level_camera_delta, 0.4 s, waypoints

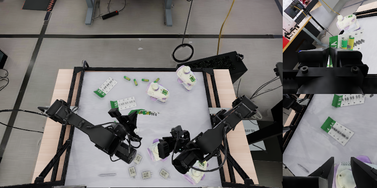R 102 783 131, -61 71 34, 78 46 43, 20. L -22 718 238, 53 26 81, 54 62 -56, 1. Camera 1031, 0 91 42, 100 -1 0

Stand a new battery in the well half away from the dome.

R445492588491544526498 L500500500500500500499
